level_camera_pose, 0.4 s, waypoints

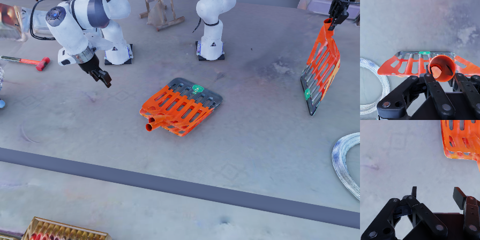R -325 716 783, 15 97 19, 82 -1 -58, 66. L 663 575 998, -3 100 -1, 11 1 99, 29. Camera 1011, 0 78 63, 100 0 0
R419679446515597519582499442066 L666644499497600499511501599029

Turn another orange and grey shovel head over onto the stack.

R412677448511598515582500443066 L682641497499600501513499599000
